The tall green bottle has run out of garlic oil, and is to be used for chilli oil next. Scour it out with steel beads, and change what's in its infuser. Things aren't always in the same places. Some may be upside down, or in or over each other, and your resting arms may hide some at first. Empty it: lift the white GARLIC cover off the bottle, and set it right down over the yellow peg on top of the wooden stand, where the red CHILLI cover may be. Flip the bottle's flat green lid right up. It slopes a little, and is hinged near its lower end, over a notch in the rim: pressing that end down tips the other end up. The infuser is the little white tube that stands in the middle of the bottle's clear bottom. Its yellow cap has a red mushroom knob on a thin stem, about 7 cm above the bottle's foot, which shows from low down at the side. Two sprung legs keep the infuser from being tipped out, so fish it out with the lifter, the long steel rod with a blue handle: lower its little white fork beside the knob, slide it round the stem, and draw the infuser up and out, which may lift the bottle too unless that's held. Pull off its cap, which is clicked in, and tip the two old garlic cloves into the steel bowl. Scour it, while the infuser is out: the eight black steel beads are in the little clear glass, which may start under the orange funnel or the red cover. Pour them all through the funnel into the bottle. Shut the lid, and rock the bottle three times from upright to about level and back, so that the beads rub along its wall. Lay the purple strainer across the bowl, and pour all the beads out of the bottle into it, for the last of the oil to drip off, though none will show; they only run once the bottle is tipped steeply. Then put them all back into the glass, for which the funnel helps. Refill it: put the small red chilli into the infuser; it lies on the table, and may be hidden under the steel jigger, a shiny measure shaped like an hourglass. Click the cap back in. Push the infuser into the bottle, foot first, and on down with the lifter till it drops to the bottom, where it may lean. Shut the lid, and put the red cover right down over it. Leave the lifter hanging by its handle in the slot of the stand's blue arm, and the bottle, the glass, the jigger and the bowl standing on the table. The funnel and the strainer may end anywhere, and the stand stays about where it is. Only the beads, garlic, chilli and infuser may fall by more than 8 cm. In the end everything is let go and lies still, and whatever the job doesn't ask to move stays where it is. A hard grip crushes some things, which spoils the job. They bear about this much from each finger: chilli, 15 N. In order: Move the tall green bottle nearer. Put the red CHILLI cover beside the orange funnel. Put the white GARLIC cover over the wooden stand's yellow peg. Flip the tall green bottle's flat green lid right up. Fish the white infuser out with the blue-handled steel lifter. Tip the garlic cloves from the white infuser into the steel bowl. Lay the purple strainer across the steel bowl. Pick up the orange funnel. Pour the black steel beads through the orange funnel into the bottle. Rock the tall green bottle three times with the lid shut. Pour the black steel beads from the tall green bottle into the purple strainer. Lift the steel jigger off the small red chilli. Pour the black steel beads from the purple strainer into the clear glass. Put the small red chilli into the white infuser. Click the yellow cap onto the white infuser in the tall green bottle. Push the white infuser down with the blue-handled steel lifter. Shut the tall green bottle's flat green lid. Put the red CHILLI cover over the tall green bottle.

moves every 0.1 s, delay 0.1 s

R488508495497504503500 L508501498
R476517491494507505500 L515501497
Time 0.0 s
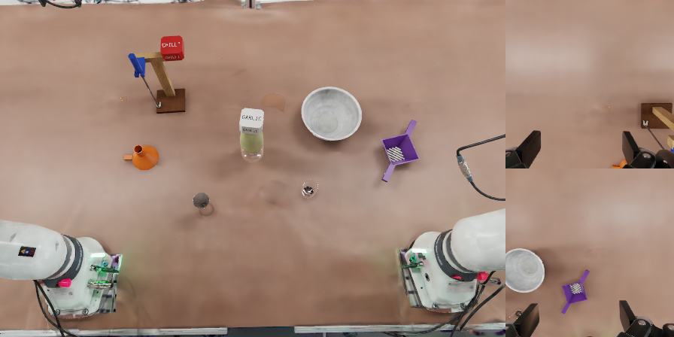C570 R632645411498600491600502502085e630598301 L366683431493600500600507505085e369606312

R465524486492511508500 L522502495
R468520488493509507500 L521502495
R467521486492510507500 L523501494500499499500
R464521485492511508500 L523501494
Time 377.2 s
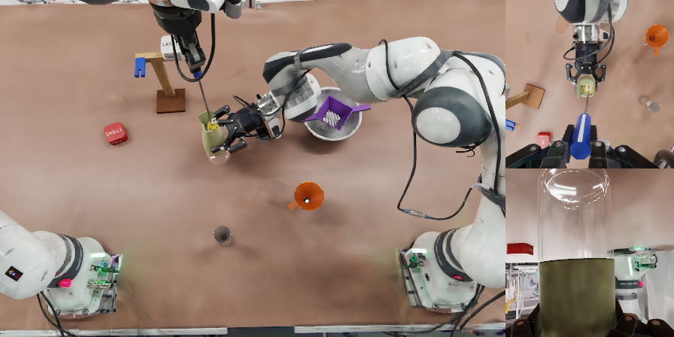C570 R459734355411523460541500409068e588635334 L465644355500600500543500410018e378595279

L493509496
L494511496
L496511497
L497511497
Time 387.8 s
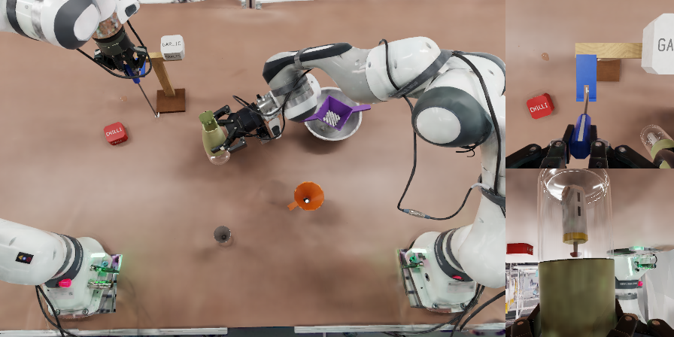C570 R459734355411523460541500409068e588635334 L412700391500600499600500509018e372596285

L495500506
L495500504
L494500503
L494500503
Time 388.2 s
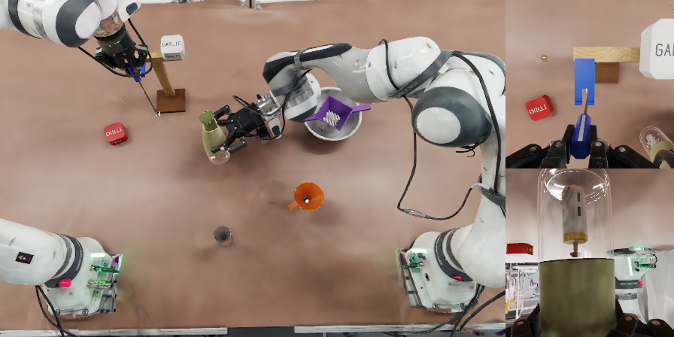C570 R459734355411523460541500409068e588635334 L412701391500600500600501509018e372596286

L495500503
L497500502
L499500501
hold
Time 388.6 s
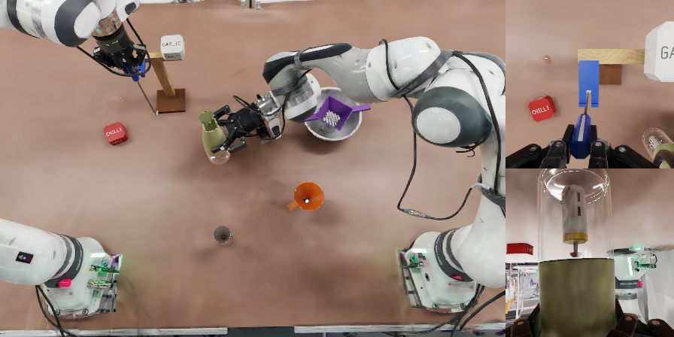C570 R459734355411523460541500409068e588635334 L411701392499600500600501509018e372596286

hold
hold
hold
hold
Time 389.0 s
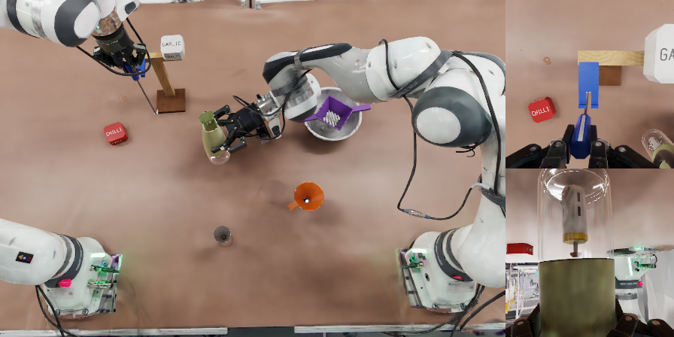C570 R459734355411523460541500409068e588635334 L411700393499600501600501509018e372596286

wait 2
L500500501
L501500503
L502501505
L503501507
L503501509
L504501511
L505500513
L505500513500500499490
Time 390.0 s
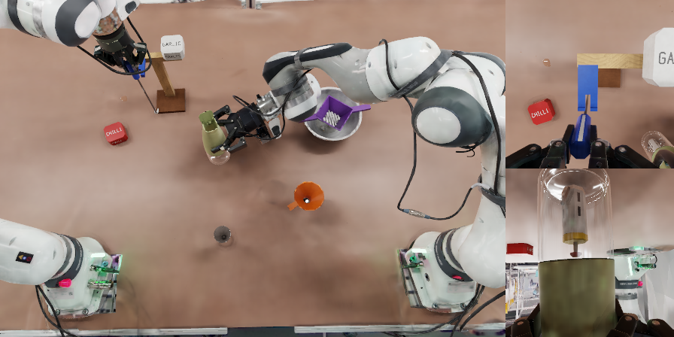C570 R459734355411523460541500409068e588635334 L411701394499600501600501509018e372596286

L504500511
L503500509
L502500506
L502500505
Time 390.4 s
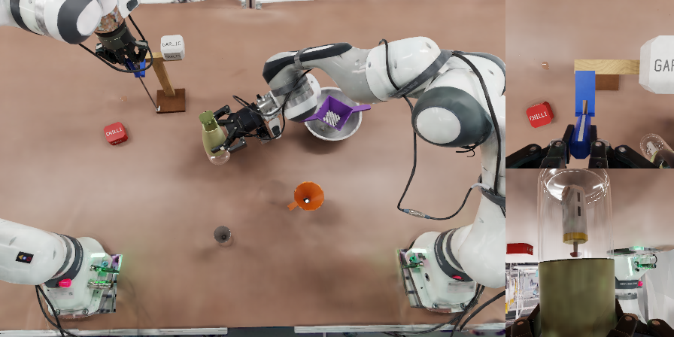C570 R459734355411523460541500409068e588635334 L412701395499600502600501509018e373596288

L502500505
L502500505
L501500505
L501500503
hold
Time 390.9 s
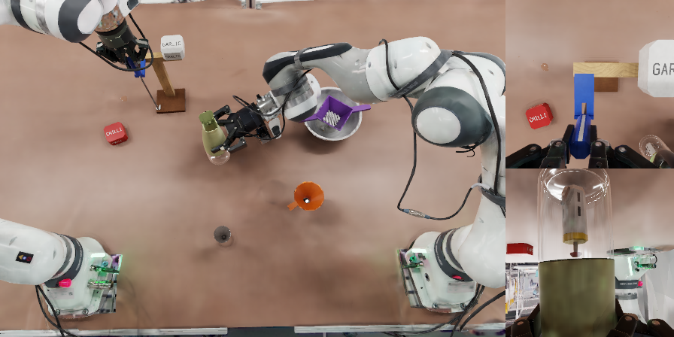C570 R459734355411523460541500409068e588635334 L412701397500600502600500509018e373597289

hold
L501499498
L501499498
L501499498
L501499498
L501499498
L501499498
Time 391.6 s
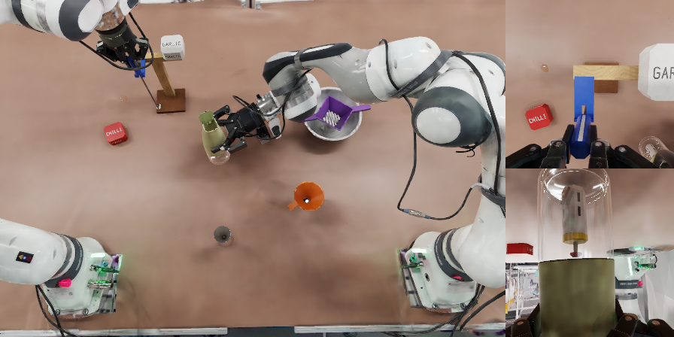C570 R459734355411523460541500409068e588635334 L412701397500600502600500510018e373597289

L501500498
L501500498
L501500498
L501500498
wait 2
L501500501
L501500504
L501499506500499499490
L501499508
L500500511
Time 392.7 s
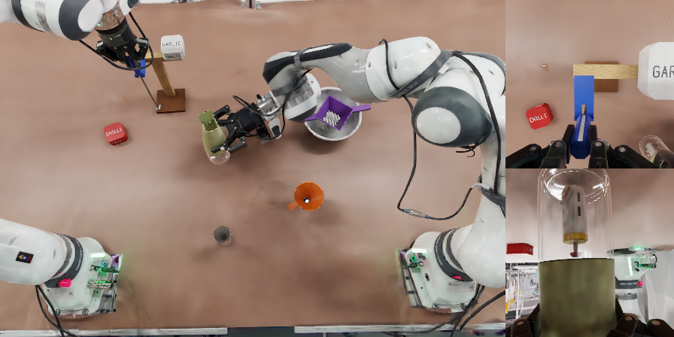C570 R459734355411523460541500409068e588635334 L412700397499600501600500509018e373597290

L499500512
L499501511
L499501509
L499504507
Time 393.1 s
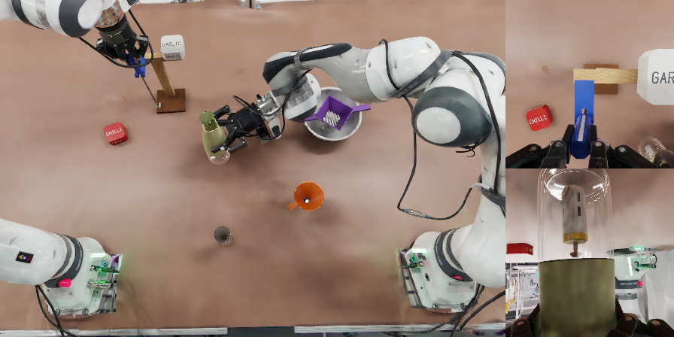C570 R459734355411523460541500409068e588635334 L412700399500600501600500510018e373597291

L499506506499499499490
L499509505
L499510505498499500490
L499508506
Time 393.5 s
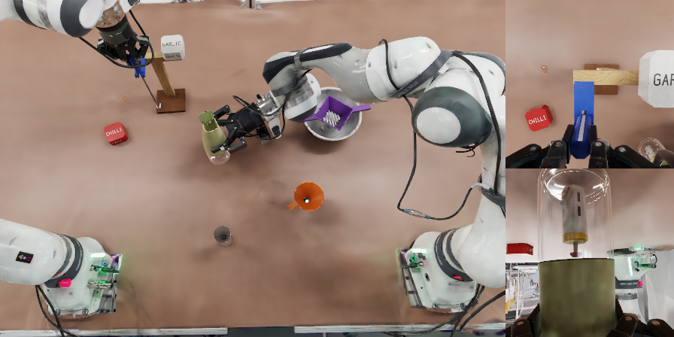C570 R459734355411523460541500409068e588635334 L412702399500600500599500510018e373597292

L499505506
L499505505
L499505505
L499505505
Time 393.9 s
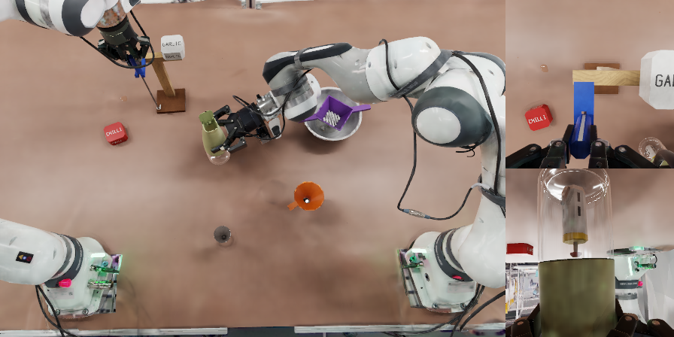C570 R459734355411523460541500409068e588635334 L412702399499600499599501510018e374598293

L499505505
L499505505
L499505504
L500504503
L500501502
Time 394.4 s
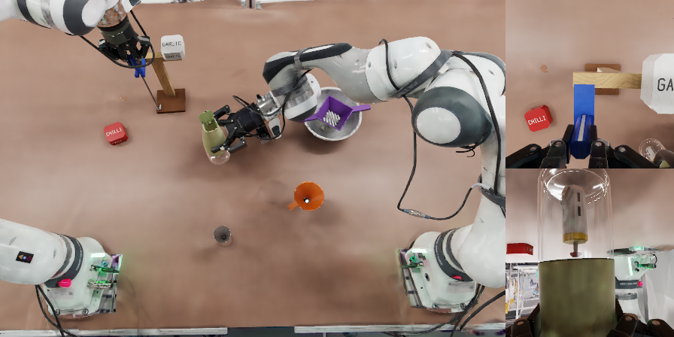C570 R459734355411523460541500409068e588635334 L412703400499600499599501511018e374598294

hold
hold
hold
L500501500501500499525
L500501500501500499525
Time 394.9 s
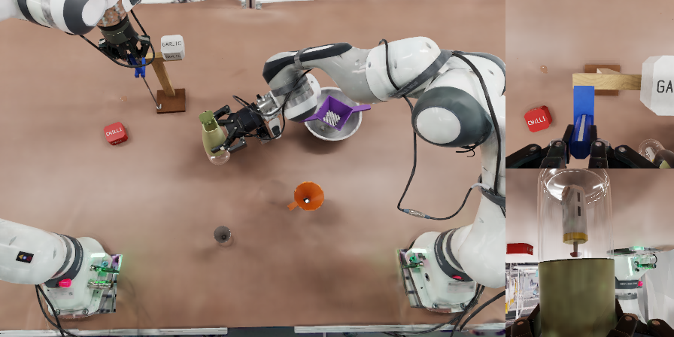C570 R459734355411523460541500409068e588635334 L412703400500600499599501511018e374598294

L500501500501500500525
L500501499501500500517
L499498497500500500505
L499496497
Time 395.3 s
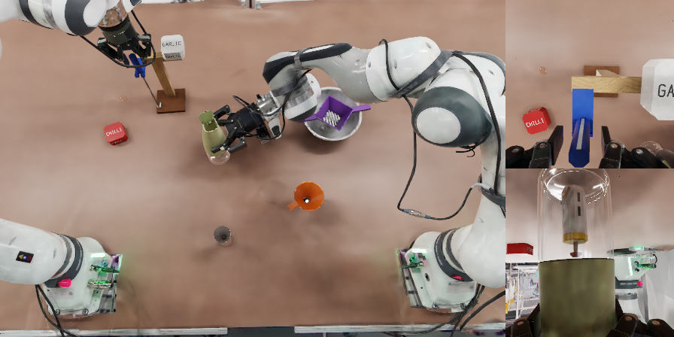C570 R459734355411523460541500409068e588635334 L412704401500600499599500511043e374598295

L499496497
L499496497
L499496497
L499496497
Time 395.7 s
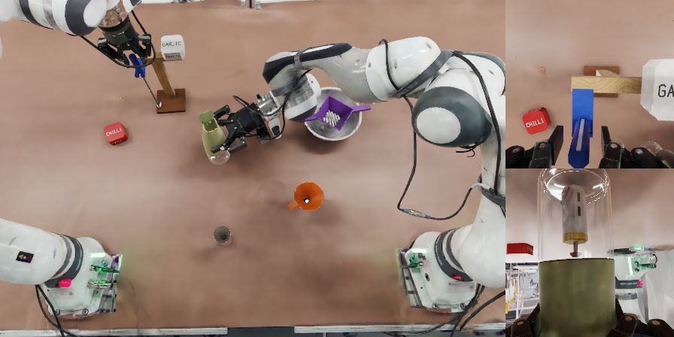C570 R459734355411523460541500409068e588635334 L412704401500600499599500511042e374598295

L499496497
L499497497
L499475496
L499452496
